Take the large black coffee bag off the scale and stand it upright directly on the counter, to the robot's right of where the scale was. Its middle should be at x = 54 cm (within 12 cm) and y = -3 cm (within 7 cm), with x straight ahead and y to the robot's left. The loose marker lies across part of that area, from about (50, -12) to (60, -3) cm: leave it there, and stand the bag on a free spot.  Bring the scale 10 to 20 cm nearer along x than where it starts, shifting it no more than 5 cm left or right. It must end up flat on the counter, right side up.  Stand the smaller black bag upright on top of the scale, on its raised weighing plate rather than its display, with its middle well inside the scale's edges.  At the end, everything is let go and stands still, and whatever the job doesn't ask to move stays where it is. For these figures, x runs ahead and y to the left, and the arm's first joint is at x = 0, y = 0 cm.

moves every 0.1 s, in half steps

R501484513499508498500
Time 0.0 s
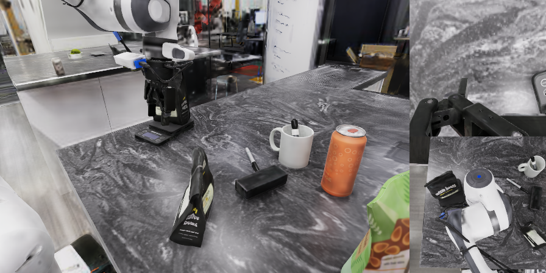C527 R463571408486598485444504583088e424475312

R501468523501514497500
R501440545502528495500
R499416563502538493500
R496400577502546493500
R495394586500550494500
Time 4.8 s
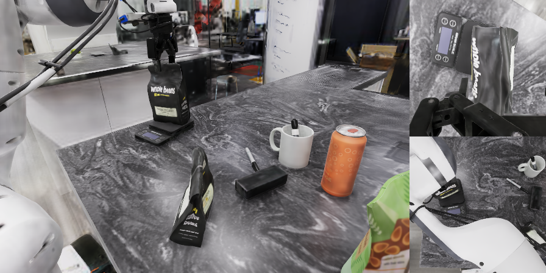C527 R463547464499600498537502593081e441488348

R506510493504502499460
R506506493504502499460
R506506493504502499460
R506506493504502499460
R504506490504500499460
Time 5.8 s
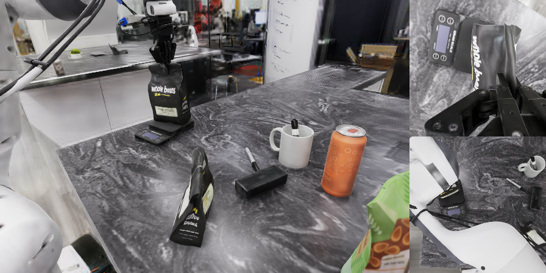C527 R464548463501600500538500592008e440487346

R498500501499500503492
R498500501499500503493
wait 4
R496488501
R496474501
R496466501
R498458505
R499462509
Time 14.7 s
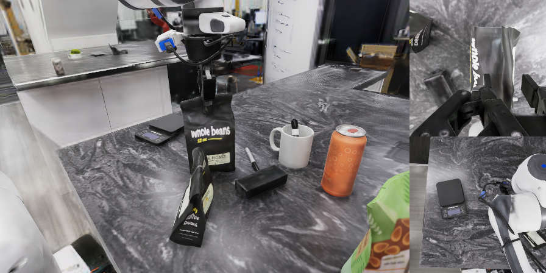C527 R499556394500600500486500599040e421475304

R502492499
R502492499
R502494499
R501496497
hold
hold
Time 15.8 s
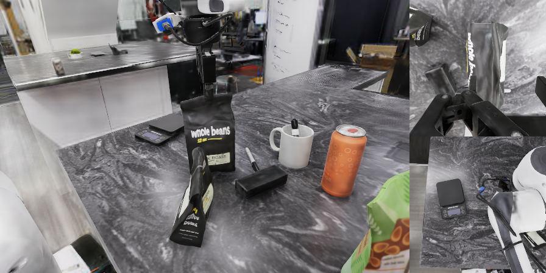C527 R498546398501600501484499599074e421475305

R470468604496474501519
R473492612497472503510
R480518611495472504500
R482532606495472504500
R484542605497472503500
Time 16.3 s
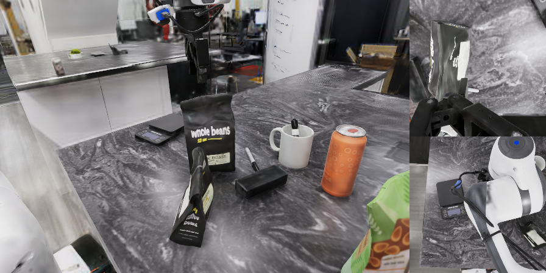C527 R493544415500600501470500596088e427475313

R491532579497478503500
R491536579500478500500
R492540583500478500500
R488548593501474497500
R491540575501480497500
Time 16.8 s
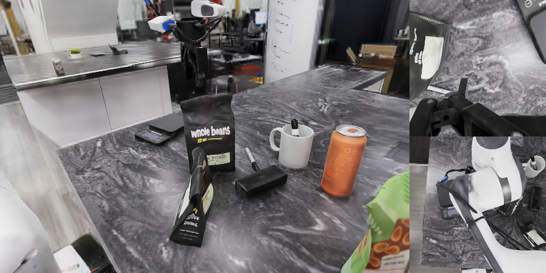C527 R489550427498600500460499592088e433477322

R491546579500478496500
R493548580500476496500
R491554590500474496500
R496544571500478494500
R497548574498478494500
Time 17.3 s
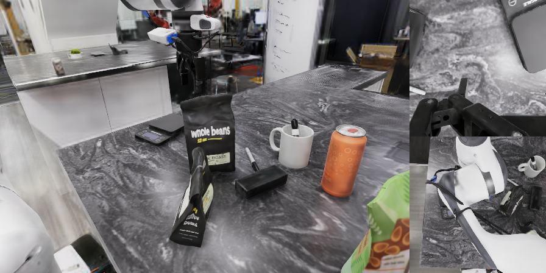C527 R486558439497600500450498587088e437479330

R497552579500476494500
R494558588500474494500
R497548572500478494500
R495552575500478494500
R495554579500476494500
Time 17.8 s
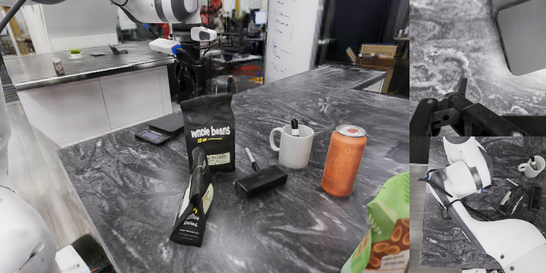C527 R484566449496600500441498581088e442483338

R492560587499474492500
R492548572499478492500
R492554576502478493500
R491556581502476493500
R492560587502474493500
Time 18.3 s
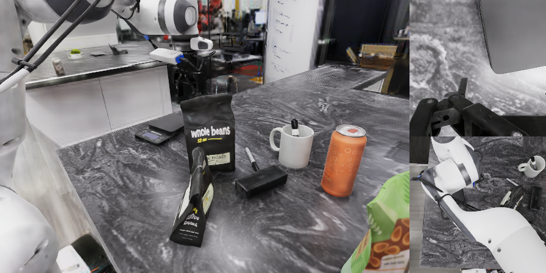C527 R481574460497600500433498574088e445489347

R492550572500478494500
R494550571500480494500
R494546567502480493500
R495542562502482493500
R492540557502482493500
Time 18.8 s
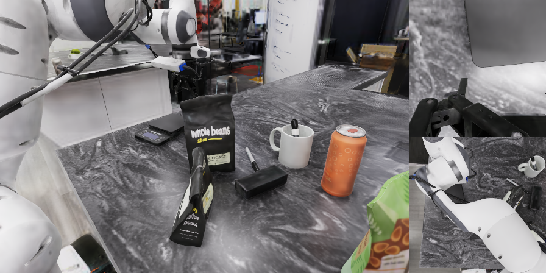C527 R479581469497600499427498568088e448495355

R495536552502484493500
R497528542502486493500
R498524538502488493500
R496522534502488493500
R496522534502488493500
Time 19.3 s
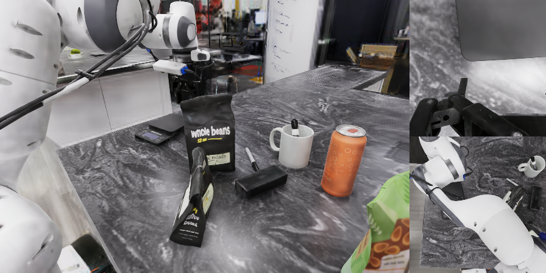C527 R479585473497600499424498565088e449499359

R495522532502488493500
R494524533500488494500
R495524530500490494500
R495520526500490494500
R497516520500492494500
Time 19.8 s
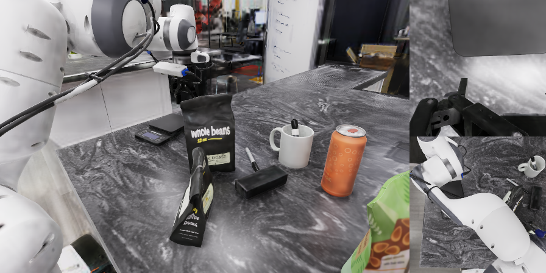C527 R478586476497600500423498563088e450501361

R498512516500492494500
R499510513500492494500
R496510512500492494500
R496512510500494494500
R497510508
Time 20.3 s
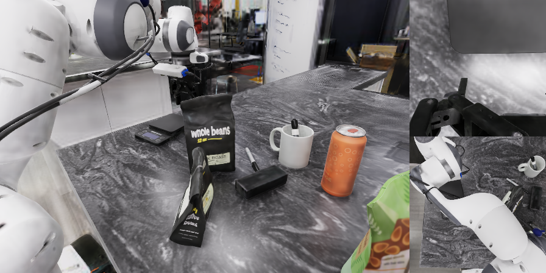C527 R478588477499600499421500561088e449502362

R500506506
R502500506
R505498502
R503498501
hold
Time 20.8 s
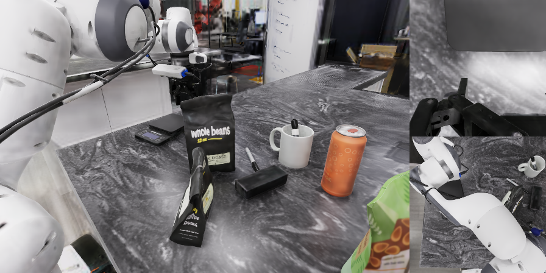C527 R478588478500600500420500560088e449503363

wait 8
R500522496
R500544496
R498564490
R494574485499502503500
R486558475
R480536465
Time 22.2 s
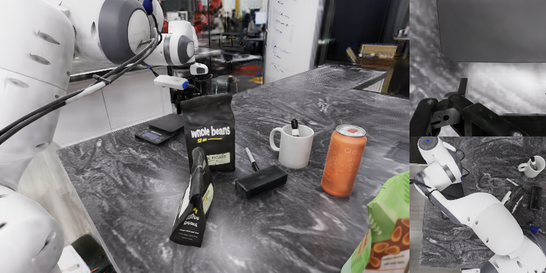C527 R477599477500600500420500560088e450503363

R468514452
R460498436
R446488418
R436484403
R437486407
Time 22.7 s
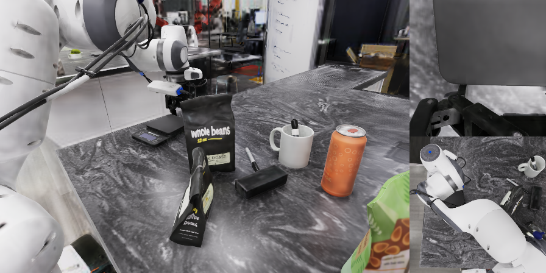C527 R472600471501600500420501560088e447498358

R432490398
R427492393499504503500
R432496400498506505500
R435496401498506505500
R440496408498506505500
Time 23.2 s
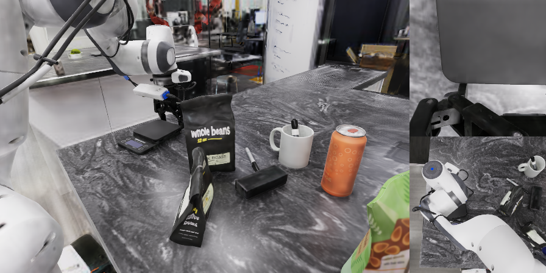C527 R464600459502600500420501560088e442489349

R446498418498504505500
R452496429500504504500
R457498435498504505500
R465496449500504504500
R469498454498504505500
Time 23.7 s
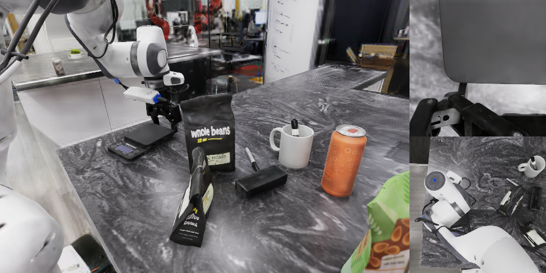C527 R459599451502600500420502559088e439485343

R469498459498506505500
R469500459498506505500
R468500457498504505500
R465500456498504505500
R466500458498504505500
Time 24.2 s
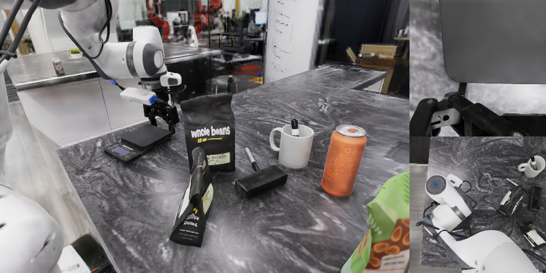C527 R457599449503600501420502560088e437484341

R470500462498504505500
R474500467498504505500
R478500472498504507500
R479500474498504507500
R482500477498504505500
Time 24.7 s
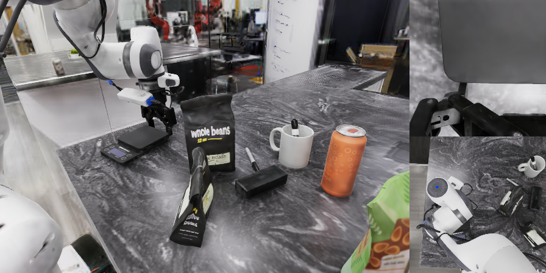C527 R455599447501600501421501561088e436483339

R486500482
R492500490
R496502495
hold
hold
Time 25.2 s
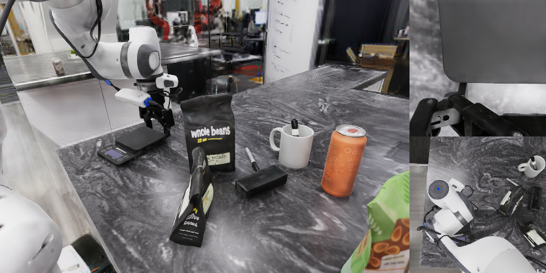C527 R454599444500600500421500561088e436482337

hold
R509496512
R519492525
R523470530
R525446535
R519410520502496499500
R513380499502492499500
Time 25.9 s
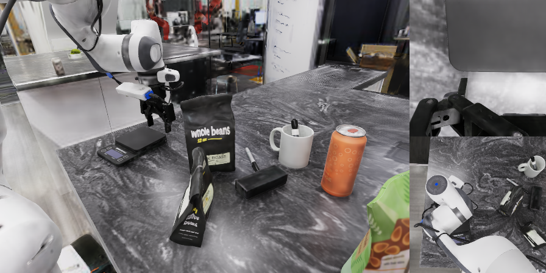C527 R455593445499600498422501562088e435481336

R502368461504484499500
R493362429504480499500
R490370405506476498500
R489380386506474498500
R498404387506476498500
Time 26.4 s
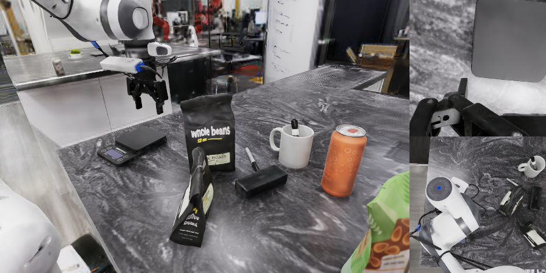C527 R451572431498600497415500553088e426476320

R507422394505478496500
R515436403506480498500
R518456432506486498500
R524462435506486500500
R527466431506484500500
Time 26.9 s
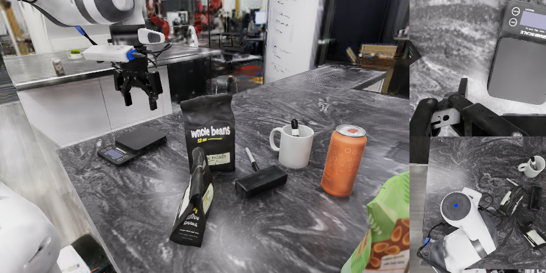C527 R451563415500600497412501547088e417475304

R529464422506482500500
R525466438506486500500
R526468436508486499500
R528470431508484499500
R533474420508482499500
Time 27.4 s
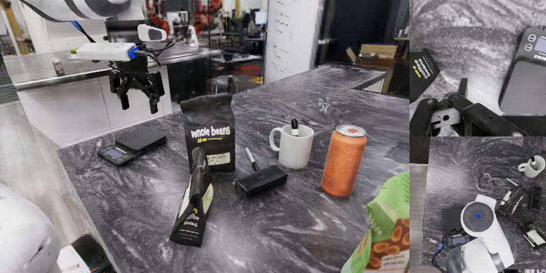C527 R455560400499600497408500540088e411478291

R529476439508484499500
R534478435507484497500
R539480431506484498500
R548482421505482496500
R547482438505486496500
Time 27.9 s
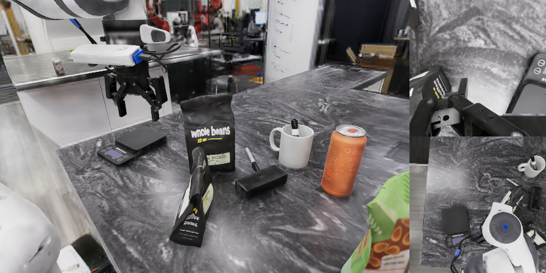C527 R458560386497600498406498533088e407482280

R554482435506486493500
R561484431503484492500
R570484421503482492500
R561484437503484492500
R566484437503484492500
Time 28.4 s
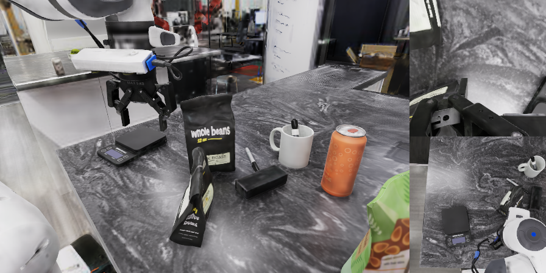C527 R464560373496600499404497527088e403486272

R570486433503484492500
R578486426503482492500
R569486440503484492500
R573486441503484492500
R577488439503484492500
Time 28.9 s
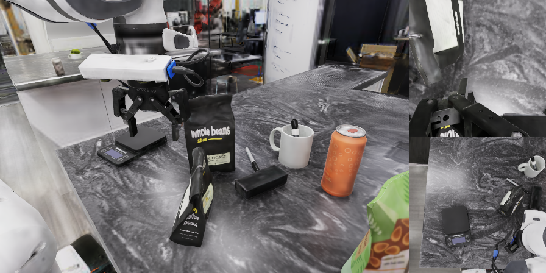C527 R472560362497600499402497520088e401489268

R587488431502482493500
R576488442502486493500
R576488446502486493500
R571488452502486493500
R572488454500488494500
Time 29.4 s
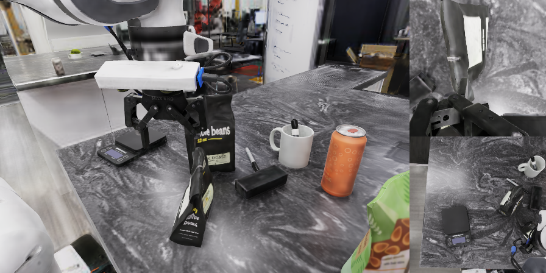C527 R481561353497600500401497514088e400491266

R570488459500488494500
R564488466500490494500
R556486473499492492500
R556484478499492492500
R555484480499492492500
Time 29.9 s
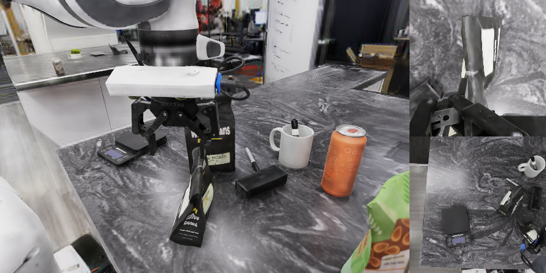C527 R485562348497600500401497510088e400491265

R556484480501492491500
R557484482502494493500
R559484481501494491500
R558482483501494491500
R556482489501494491500
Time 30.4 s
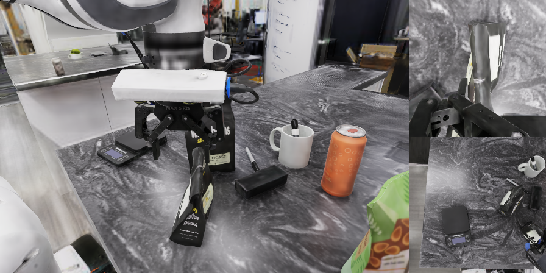C527 R487563345496600500400496508088e400491265

R551480493501496491500
R550480495501496491500
R550480495501496491500
R550480495501496491500
R542482498500498494500
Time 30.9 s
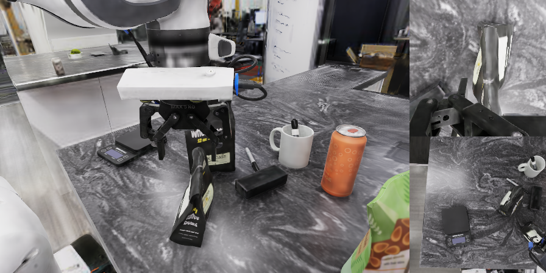C527 R491561344499600501400499507088e401491265

R529488502
R516496502
R506500504
hold
R496502501
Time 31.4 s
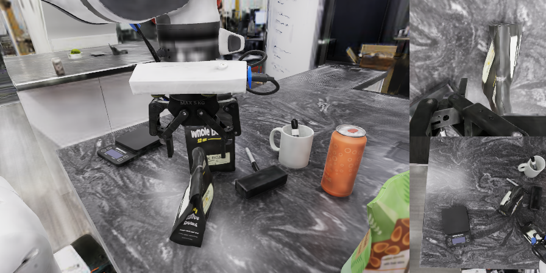C527 R494560344500600499400500507088e402489267

R494500502
R494498502
R494498502
R494498502
R494498502
R494498500
R496500500
R496500500
R496502500
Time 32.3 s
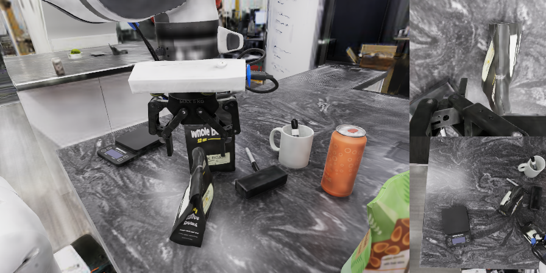C527 R494560344500600500400500506088e402489266

R495504498
R497504497
R497504497
R496526500
R496548500
R498558501
R503560501
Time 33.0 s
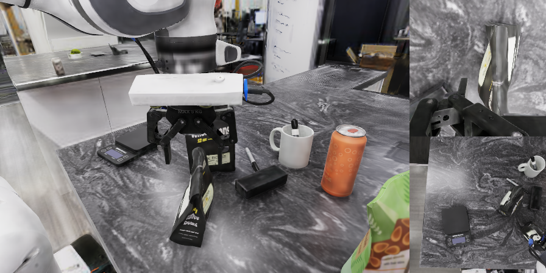C527 R493565344499600499400499506088e402489266

R507550502
R509540501
R509526501501502497460
R511516500500502496460
R512508502500502496460
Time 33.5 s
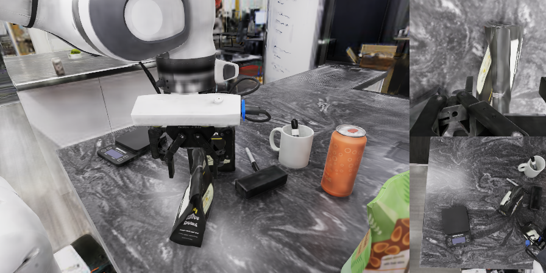C527 R492571344499600500400499505071e403489266

R512504502501504497460
R511504500501504497460
R511504500501504497460
R509504501501502497460
R508504499499502498463
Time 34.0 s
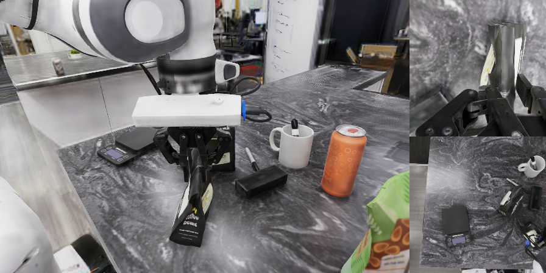C527 R493571345500600500400500506028e403489266

R506502498500502500472
R503502497498502501481
R503502497498500501484
R503502497498500501484
R503502497498500501484
R503502497
R503502497
R502502499
R502502499
R502478499
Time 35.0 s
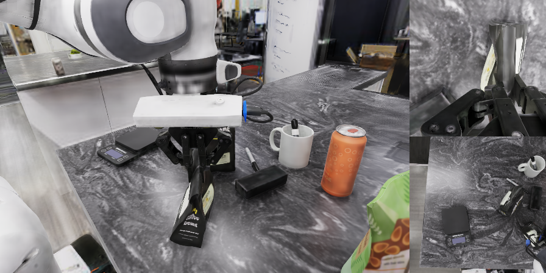C527 R493571344500600500400500507016e403489266

R500454500
R499436498
R496420500
R494430500
R490448502
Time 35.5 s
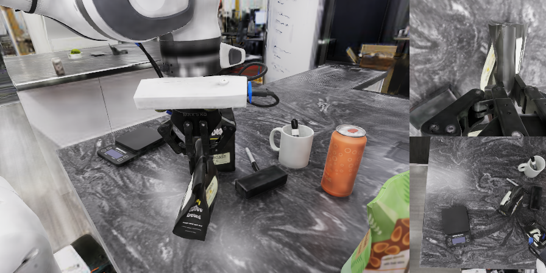C527 R495565344501600499400501508016e403489267

R486464503
R483472505
R483474505
R483474507
R485476506
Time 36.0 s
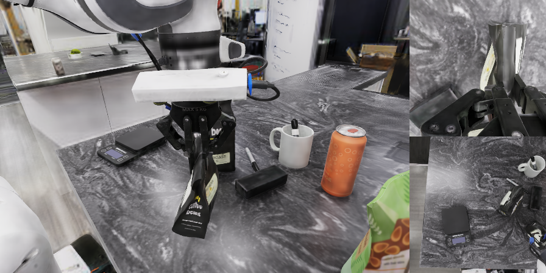C527 R495563343501600498400501508016e403489267

R486482508505498502490
R490488506
R491496506
R495500504
R497502503
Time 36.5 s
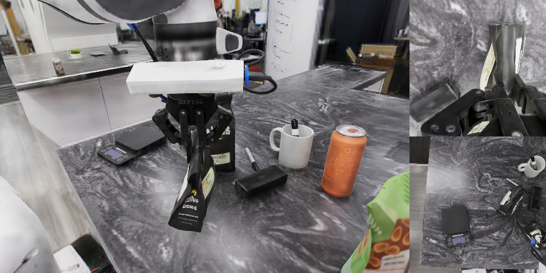C527 R494560344500600500400500507016e402489266

R499504503
R499506503
R500506500
R500506500
R500506500
R500506500
R502504499
hold
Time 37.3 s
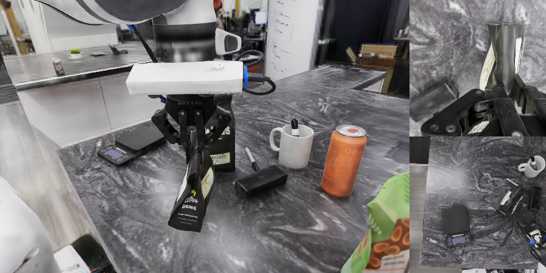C527 R493560344500600500400500506016e402490266

hold
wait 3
R483498517500504500490
R464498534500508500490
R443496553500512500490
R431494564500516500490
